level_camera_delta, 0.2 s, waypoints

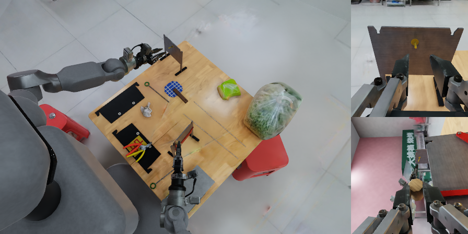R 15 891 240, 4 0 100, 8 100 -1, 17. L -68 928 761, 73 30 61, 64 0 -77, 27. Camera 1111, 0 93 38, 100 0 0

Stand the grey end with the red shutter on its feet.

R506503495500501505483 L500500500500500500501
